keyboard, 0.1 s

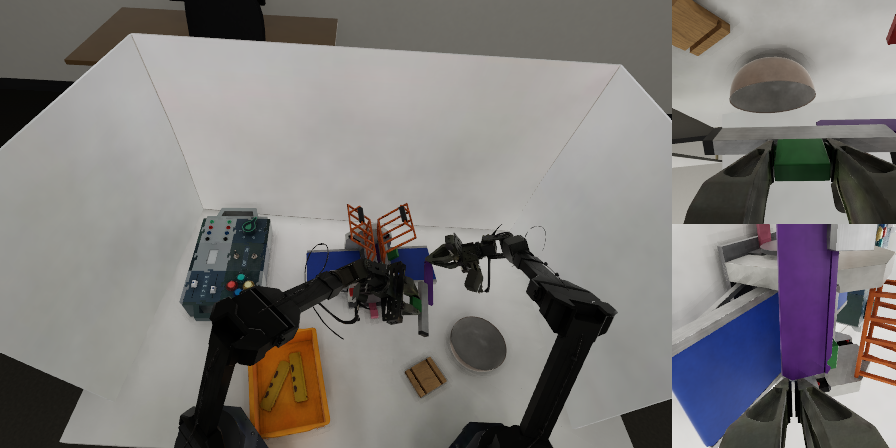R 292 825 535, -81 56 14, -57 -82 1, 0. L 227 803 385, 73 67 -8, 16 -6 98, 32. Camera 980, 2 78 62, 100 -3 0

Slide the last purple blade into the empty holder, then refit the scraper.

R> a2 s13 L> f1 x32
